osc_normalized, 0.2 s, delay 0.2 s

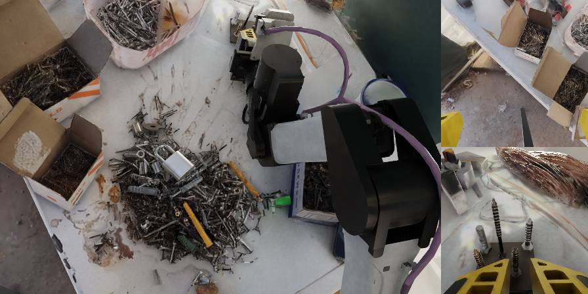R 511 -79 29, 92 25 -30, 27 -96 2, 15. L 275 356 328, 51 2 -86, 2 -100 -1, 94. Camera -3 -7 718, 39 -9 -92, 27 -94 21

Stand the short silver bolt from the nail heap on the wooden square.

[-0.105, -0.030, 0.053, -0.001, 0.003, 0.000, 0.70, 0.000, 0.000, 0.000, 0.000, 0.000, 0.000, -1.00]
